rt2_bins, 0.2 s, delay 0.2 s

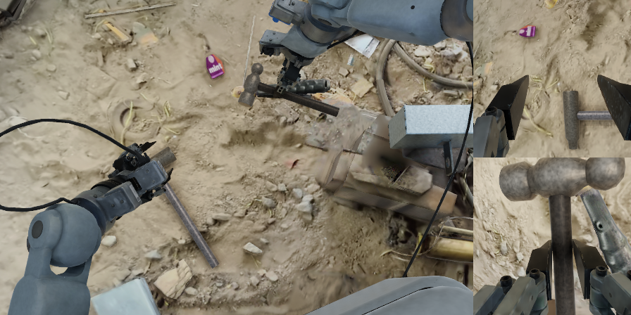R 492 -176 170, -13 36 -93, 70 -62 -34, 20. L 432 101 253, 38 -57 -73, -92 -16 -36, 60. Camera 153 61 1332, 20 -8 -98, -39 -92 0

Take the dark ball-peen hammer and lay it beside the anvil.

0 119 148 131 127 127 148 255 127 113 129 135 128 111 130
